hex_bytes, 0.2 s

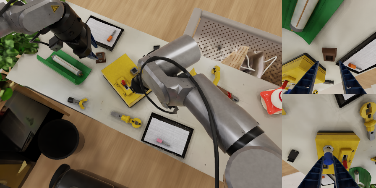R 2 670 247, -17 97 19, -76 0 -65, 21. L -167 706 376, 26 96 -2, -13 5 99, 47. Camera 758, 0 96 29, 100 0 0

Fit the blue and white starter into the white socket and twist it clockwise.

80B801823800800800FFF80080080080080080089C
